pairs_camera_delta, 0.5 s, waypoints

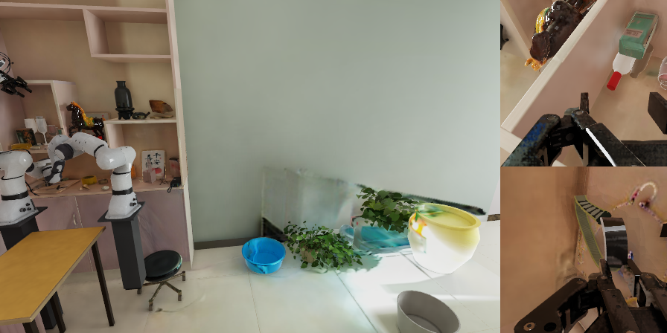R -1580 115 1917, -27 33 91, 19 94 -28, 21. L -1449 -473 1548, 34 45 83, -88 46 11, 60. Camera 711, 0 -96 -29

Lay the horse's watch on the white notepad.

R: position x=+0 y=+9 z=+3 rotation rx=-0.2 ry=+0.0 rz=+0.0 grip=+15 | L: position x=+0 y=+0 z=+0 grip=+1
